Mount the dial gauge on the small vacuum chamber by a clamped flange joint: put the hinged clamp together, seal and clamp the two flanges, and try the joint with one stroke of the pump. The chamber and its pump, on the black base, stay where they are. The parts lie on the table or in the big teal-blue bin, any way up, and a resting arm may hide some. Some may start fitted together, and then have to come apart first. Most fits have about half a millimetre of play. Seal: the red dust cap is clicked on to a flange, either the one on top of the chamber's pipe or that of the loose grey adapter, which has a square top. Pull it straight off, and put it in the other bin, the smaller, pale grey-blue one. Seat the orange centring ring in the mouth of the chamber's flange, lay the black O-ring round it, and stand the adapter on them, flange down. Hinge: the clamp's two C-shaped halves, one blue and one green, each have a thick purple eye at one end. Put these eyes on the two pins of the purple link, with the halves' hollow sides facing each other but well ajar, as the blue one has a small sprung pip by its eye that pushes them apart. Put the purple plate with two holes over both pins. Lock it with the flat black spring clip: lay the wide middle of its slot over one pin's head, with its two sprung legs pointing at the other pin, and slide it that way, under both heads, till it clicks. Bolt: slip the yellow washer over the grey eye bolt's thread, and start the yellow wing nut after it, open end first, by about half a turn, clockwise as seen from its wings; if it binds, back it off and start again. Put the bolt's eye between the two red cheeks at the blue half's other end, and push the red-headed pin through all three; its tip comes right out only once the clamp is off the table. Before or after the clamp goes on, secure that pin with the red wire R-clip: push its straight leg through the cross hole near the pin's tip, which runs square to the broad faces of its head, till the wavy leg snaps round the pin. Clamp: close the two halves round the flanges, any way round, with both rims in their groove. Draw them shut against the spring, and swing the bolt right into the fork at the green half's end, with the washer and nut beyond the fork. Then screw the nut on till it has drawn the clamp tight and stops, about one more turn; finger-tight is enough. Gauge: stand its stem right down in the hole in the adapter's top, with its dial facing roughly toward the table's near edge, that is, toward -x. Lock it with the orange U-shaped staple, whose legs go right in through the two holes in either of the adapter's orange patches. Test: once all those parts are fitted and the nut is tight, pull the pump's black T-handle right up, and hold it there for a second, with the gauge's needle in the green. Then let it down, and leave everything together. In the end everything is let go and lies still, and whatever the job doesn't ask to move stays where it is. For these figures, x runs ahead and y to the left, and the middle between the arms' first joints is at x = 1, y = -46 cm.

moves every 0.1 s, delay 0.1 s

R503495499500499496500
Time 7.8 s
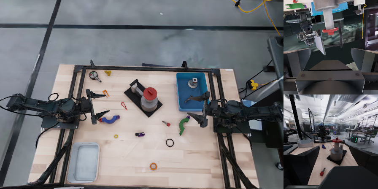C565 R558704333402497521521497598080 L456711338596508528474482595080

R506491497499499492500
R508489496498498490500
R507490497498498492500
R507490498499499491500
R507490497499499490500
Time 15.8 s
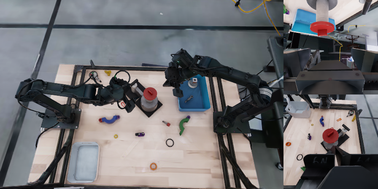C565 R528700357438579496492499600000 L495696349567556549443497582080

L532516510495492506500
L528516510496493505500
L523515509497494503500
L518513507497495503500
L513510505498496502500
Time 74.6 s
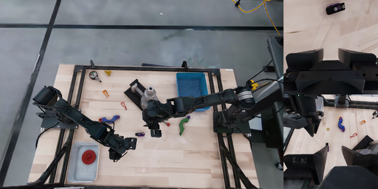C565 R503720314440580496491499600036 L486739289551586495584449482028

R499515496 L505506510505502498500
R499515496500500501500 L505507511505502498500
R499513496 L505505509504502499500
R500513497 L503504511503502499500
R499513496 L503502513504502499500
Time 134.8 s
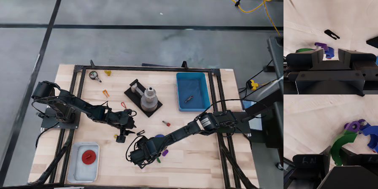C565 R514752277500600499574501568019 L492742309568572487520499598028

R500506500
R500505500
R500505500
R500505500
R500505500
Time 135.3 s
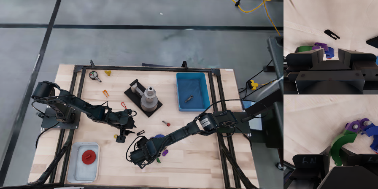C565 R514754277500600499573501568019 L492742309568572487520499598028

R500505500
R500505500
R501503500
hold
hold
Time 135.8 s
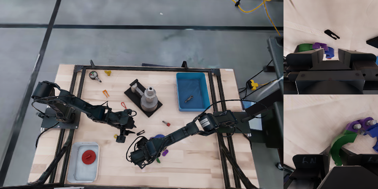C565 R514756277500600499573501568019 L492742309568572487520499598028

hold
hold
R500501500500500500514
R500501500500499500509
R500500500500500500507
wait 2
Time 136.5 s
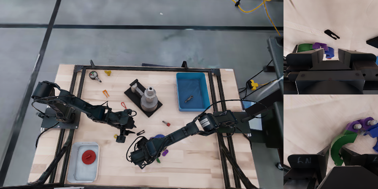C565 R514756277500600499573501568028 L492742309568572487520499598028

hold
R500494501
R500488500
R500485500
R500485500
R501484501
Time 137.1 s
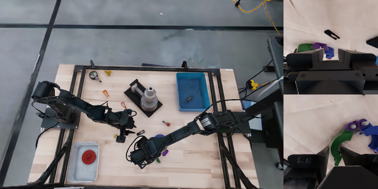C565 R514752277500600499573501568028 L492742309568572487520499598028

R500484500
R500487500
R500493500499518500500
R500498500498537500500
R501499500498546499500
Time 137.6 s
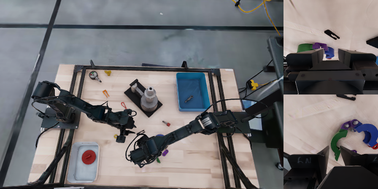C565 R514746277499600499587501548028 L492742309568572487520499598028

R501500500498546499500
R500500500498545499500
R500500500498546499500
R500499500499527500500
R500500500500509500500
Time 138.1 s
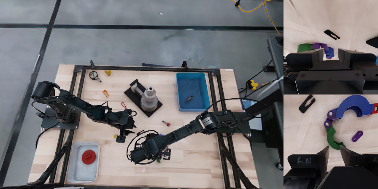C565 R514746277499600499597501476028 L492742309568572487520499598028

hold
hold
hold
hold
R503500500500502500500
R508500500500507500500
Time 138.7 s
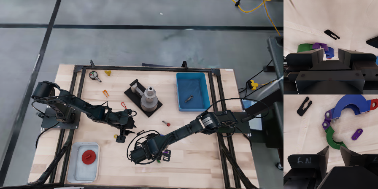C565 R514746277499600499598501478028 L492742309568572487520499598028

R517501501499513499500
R525503502499518499500
R531503503499522499500
R533505504499523500500
R532505506500521500500
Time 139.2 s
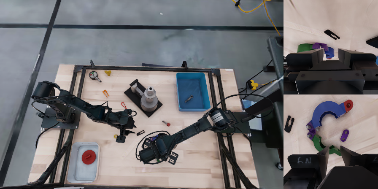C565 R525747279499600499588500452028 L492742309568572487520499598028

R527505505500516499500
R517503503499510499500
R507501502500504500500
hold
hold
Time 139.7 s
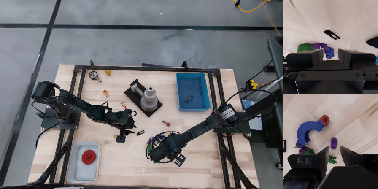C565 R534749280500600500576500435028 L492742309568572487520499598028

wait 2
R500503500499501500500
R500506499
R499507499
R499507500500501500500
R499506500
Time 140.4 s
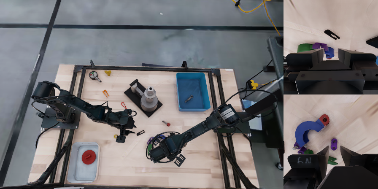C565 R534751280499600499576500435028 L492742309568572487520499598028

R500505499500501500500
R500505499
R500505500500501500500
R500505500
R500505500
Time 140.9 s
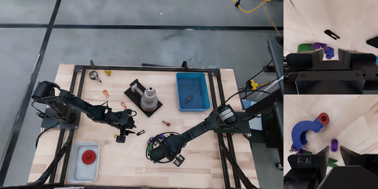C565 R534753280499600499575500434028 L492742309568572487520499598028

R500505500
R500505499
R500505500
R500505499500501500500
R499505499
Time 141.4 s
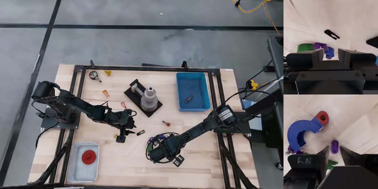C565 R534755280499600499575500433028 L492742309568572487520499598028

R500504500
R501502500
hold
hold
hold
R500500500500500500473
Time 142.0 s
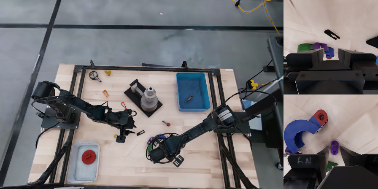C565 R534756280499600499574500433028 L492742309568572487520499598028

R500501501500500500473
R500500500500500500483
R500500500500500500483
R499500499500500500483
R500498500 L494500501
R500495500 L488501503
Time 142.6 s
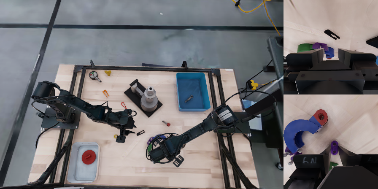C565 R534756280499600499574500433018 L491742309568572487520499598028

R500492500 L485501503
R499492499 L487500503
R499493499 L488500502
R500495499 L489500502
R500495500 L490501501
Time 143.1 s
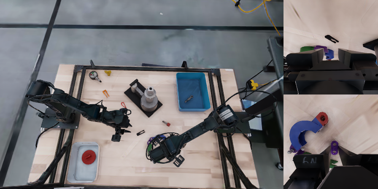C565 R534753280499600499574500433018 L484742311568572486520499598028

R500494500 L491500501
R499493500 L492500501
R499493500 L492500501
R500494500 L493500502
R500494499 L494500501
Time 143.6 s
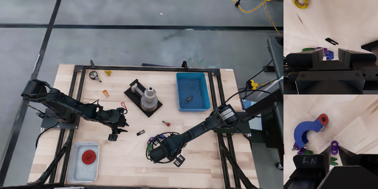C565 R534750280499600499574500433018 L480742311569572486520499598028

R500495500 L494501501
R499495499 L495500501
R500496500 L495500501
R499495500 L495500500
R500496500 L495501500
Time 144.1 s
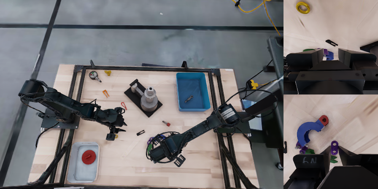C565 R534748280499600499574500433018 L478742312569572486520499598028

R500496499 L496500501
R500496500 L495500501
R500495500 L495500501
R500495500 L495500501
R499495499 L495501500
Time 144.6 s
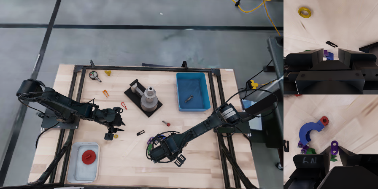C565 R534746280499600499574500433018 L476742312569572486520499598028

R499496500 L495501500
R500498500 L497500500
hold
hold
hold
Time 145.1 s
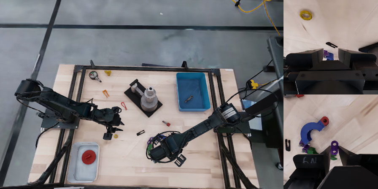C565 R534745280499600499574500433018 L474742313569571486520499598028

R494499502500499500490
R480496509500496500490
R464492520501493500490
R457491529501490500490
R457491533501489501490
R464493531500490501490
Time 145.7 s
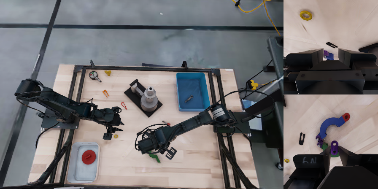C565 R520743289499600499580500441018 L474742313569572486520499598028

R477496521500494501490
R490498509
R498500501
hold
hold
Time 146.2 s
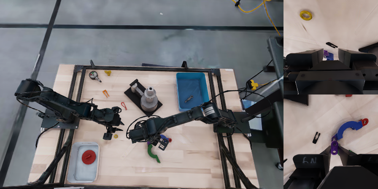C565 R512742296499600499585500447018 L474742313569572486520499598028

hold
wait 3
R500504500
R500507500
R500509500
R500506500
